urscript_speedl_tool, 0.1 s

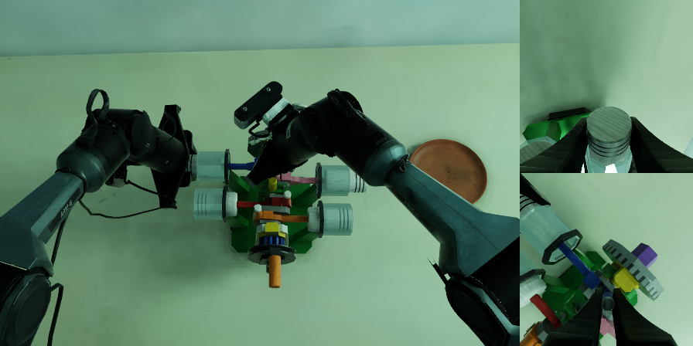R 17 696 373, -29 92 27, 72 2 70, 10. L -130 734 375, 24 94 26, 2 -27 96, 40. Camera 855, -1 90 44, 100 1 0

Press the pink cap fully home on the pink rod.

speedl(in_tool([0.012, -0.015, 0.007, 0.02, 0.05, -0.02]), a=5) # right
rq_move(255) # right
speedl(in_tool([0.000, 0.000, 0.000, 0.00, 0.00, 0.00]), a=5) # left
rq_move(255) # left
